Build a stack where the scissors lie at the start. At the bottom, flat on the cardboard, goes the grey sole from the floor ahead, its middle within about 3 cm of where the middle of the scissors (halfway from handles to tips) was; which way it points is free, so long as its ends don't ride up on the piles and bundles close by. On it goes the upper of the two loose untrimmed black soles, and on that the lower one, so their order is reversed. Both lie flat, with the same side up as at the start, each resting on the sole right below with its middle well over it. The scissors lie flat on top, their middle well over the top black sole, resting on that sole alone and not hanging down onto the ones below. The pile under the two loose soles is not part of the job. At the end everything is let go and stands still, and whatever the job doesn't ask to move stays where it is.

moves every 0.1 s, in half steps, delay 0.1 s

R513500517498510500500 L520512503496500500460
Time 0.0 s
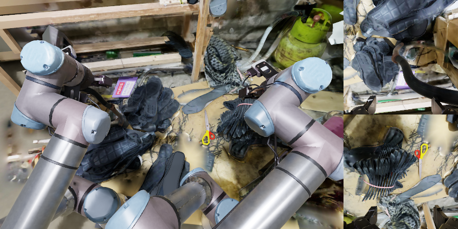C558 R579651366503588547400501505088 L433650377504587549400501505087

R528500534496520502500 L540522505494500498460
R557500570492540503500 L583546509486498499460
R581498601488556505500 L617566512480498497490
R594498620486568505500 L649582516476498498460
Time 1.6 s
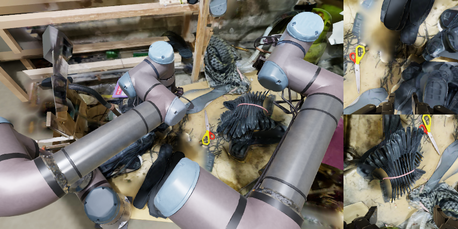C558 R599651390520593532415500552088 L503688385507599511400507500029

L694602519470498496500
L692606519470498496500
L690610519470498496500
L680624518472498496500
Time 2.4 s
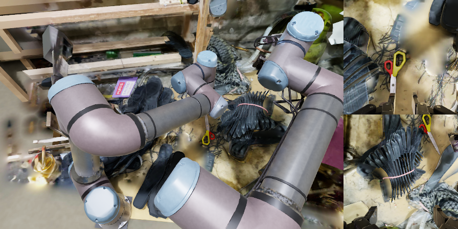C558 R599651390520593532414500552088 L546716389510599488401510496029

L558620502
L536580500
L520550501
L510528497
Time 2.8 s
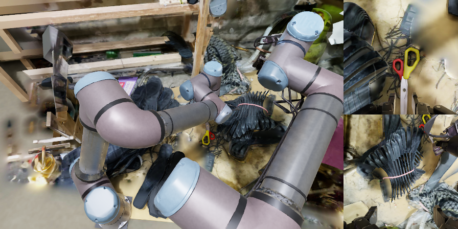C558 R599651390520593532414500552088 L554730390511598485401510495029

L504516498
L502508498
L502506498
L502504500
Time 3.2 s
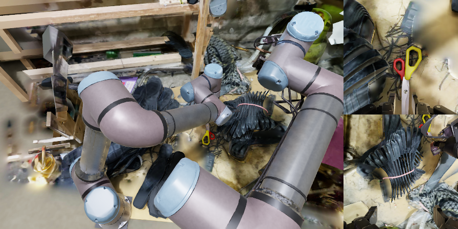C558 R599651390519593532414500552088 L555733390511598484401510495029

hold
hold
hold
hold
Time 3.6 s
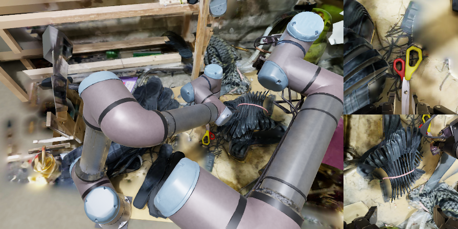C558 R599651390519593532414500552088 L555734389510598484401510495029

hold
L500518502
L502540502
L502564502
L500584500
L498582500
L498574500
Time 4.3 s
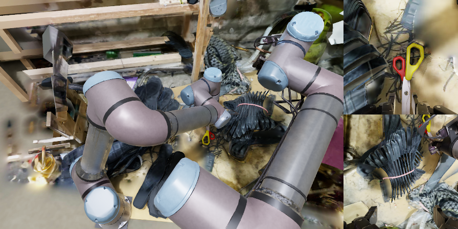C558 R599651390519593532414500552088 L555740390511598484401510495029

L498560500
L498548500
L498534498
L498522498
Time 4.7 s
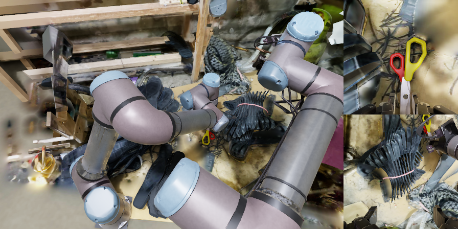C558 R599651390519593532414500552088 L555747390511598484401510495029

L498514498
L498508498
L498504498
hold
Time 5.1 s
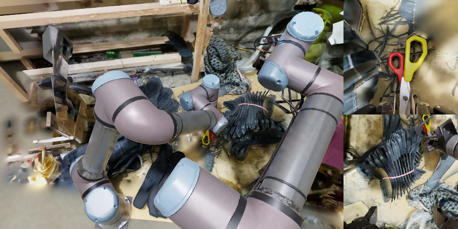C558 R599651390519593532414500552088 L555749390511598484401510495029

hold
hold
hold
L500500502500502500470
L500500502500502500470
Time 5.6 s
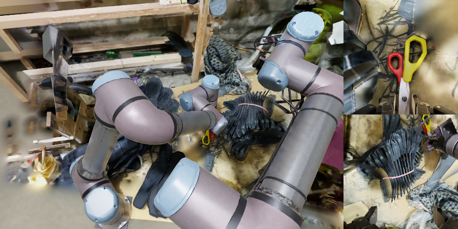C558 R599651390520593532414500552088 L555750390511598484401510495029

L500500502500502500470
hold
L500500502500500500481
L500500502500500500482
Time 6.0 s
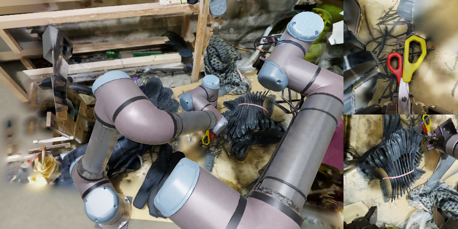C558 R599651390520593532414500552088 L555750390510598484401510496018

L500500502500498500482
L498478498500498500482
L496456494
L492420495
L490384499
R486518505498502502500 L480352503
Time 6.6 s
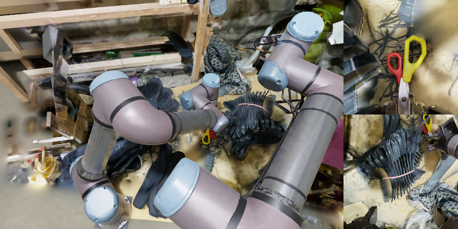C558 R599651390520593532414500552088 L554746389510598484401509495017

R471534510496506504500 L471326510502500500490
R441568522494512506500 L440318506504502500490
R418598532491518511500 L412318500506504502490
R396622539489522513500 L377338490508506503490
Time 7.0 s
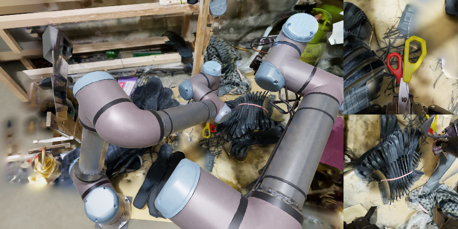C558 R596655392519593530416500554088 L551727390510598484401509496017

R383638544487526513500 L350356480508506503490
R373648547485528515500 L330376473510508505490
R367654549485528515500 L315392466510508505490
R365656549485528515500 L309400465511508507490
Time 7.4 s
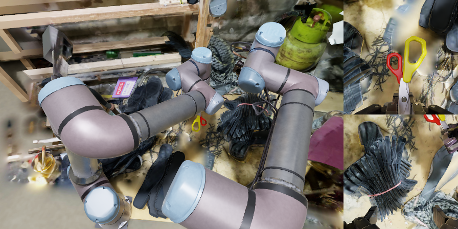C558 R582670397516596524422498562088 L535709389508599488400508498017

R363658549485528515500 L307406463511508507490
R363658547485528515500 L307408463511508507490
R363658547483530515500 L305408461511508507490
R363658547483530515500 L305408461511508507490
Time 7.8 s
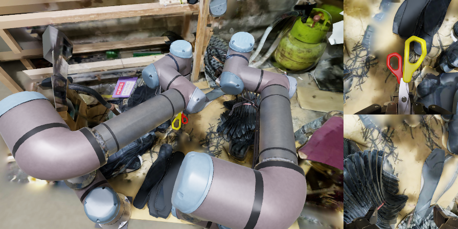C558 R566689403512598516430497571088 L512697385505600492400505502018

R363658547483530515500 L305408461511508507490
R363658547485530515500 L313412462511508507490
R363658549485528515500 L321416464510508505490
R369650547485528515500 L352430470508506505490
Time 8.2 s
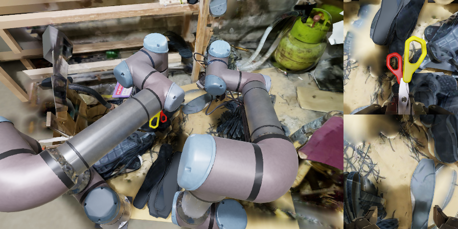C558 R550707409508599508440498580088 L489685380502600496400502506018

R375644546487526515500 L380444474508506503490
R396618537489522513500 L421464481504504504490
R416596530491518511500 L451480487
R443564520494512506500 L474490494
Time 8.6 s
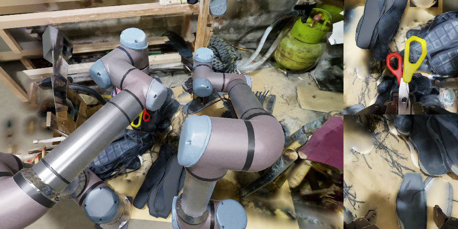C558 R537723414503600503448499585088 L475678378501600499400501508017

R465538510496506504500 L486496497
R480520505 L494498498
R490510503 L496498498
R494504502
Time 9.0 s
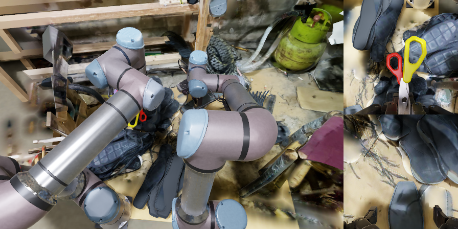C558 R531730416500600500452500588088 L471677377500600499400500509017

R496502500
hold
hold
hold
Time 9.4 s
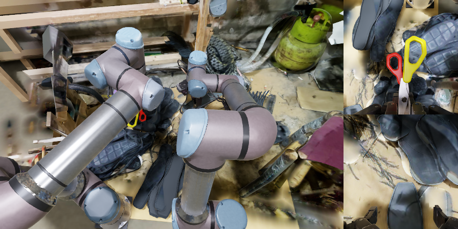C558 R530731417500600500452500588088 L471677377500600500400500509017

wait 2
R500518500
R500538502
R500568502
R498594502
R498600502
R498600500
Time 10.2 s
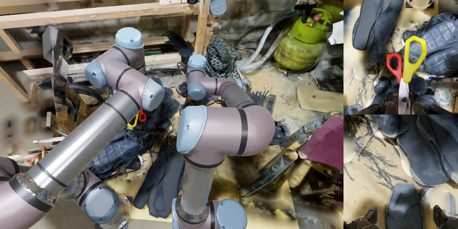C558 R530737417500600500452500588088 L471677377500600500400500509017

R500584500
R500568498
R500552498
R500542498
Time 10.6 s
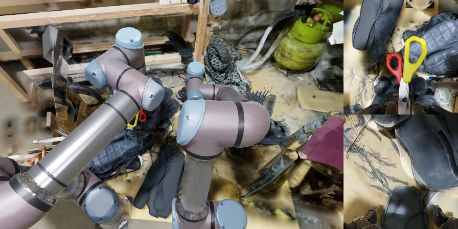C558 R530748417500600500452500588088 L471677377500600500400500509017

R500528498
R500518498
R500512498
R502506498
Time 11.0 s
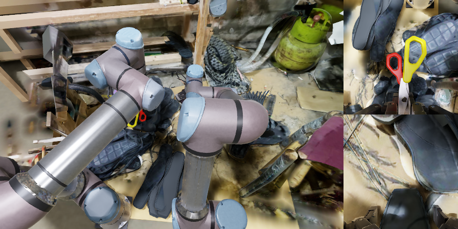C558 R530751417500600500452500588088 L471677377500600500400500509017

R502504498
hold
hold
hold
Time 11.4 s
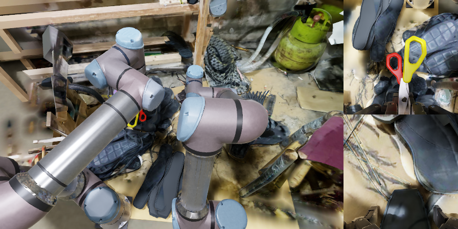C558 R530752417500600500452500588088 L471677377500600499400500509017

R500500500500502500460
R500500500500502500460
R500500500500502500460
hold
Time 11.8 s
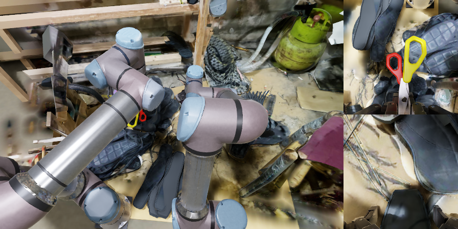C558 R529752417500600500452500588080 L471677377500600499400500509017

R500500500500500500460
R500500500500500500460
R500500500500500500460
R499488488500496500460
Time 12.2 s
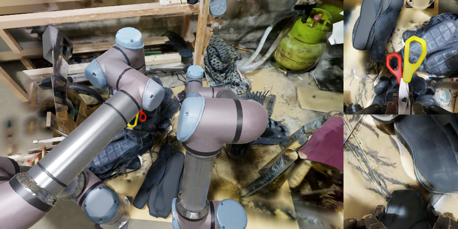C558 R530752417500600500453500588071 L471677377500600499400500509017

R498474474500492500490
R495474432500482500490
R491474396500472500490
R491482362500460500490
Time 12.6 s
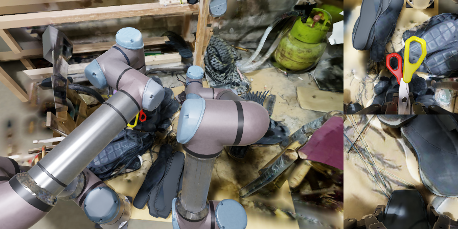C558 R529751414500600499450500587071 L471677377500600499400500509017

R491488342502450500490
R499492334502440500490
R509494333502430500490
R521496336502424500490
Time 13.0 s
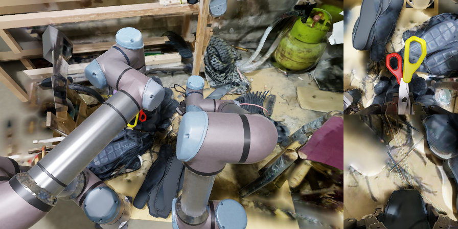C558 R529749396500600499434500575071 L471677377500600499400500509017

R532498342502420498490
R541498341500420498490
R549498338500422498490
R564498343500430500490
